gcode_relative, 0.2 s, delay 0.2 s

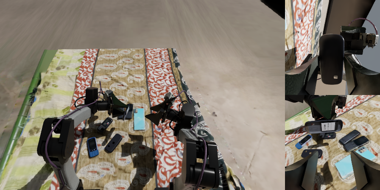R 357 -118 203, 43 90 0, 87 -42 -25, 63. L 396 20 175, 19 -95 -24, 24 -19 95, 47. Camera -59 -61 881, 62 -2 -79, -2 -100 1

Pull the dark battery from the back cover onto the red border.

T1 G91 G1 X2.3 Y11.4 Z-0.4 A0.6 B1.7 C2.1 S62.9
T2 G91 G1 X-3.8 Y-11.4 Z0.2 A-0.9 B0.7 C0.5 S3.4
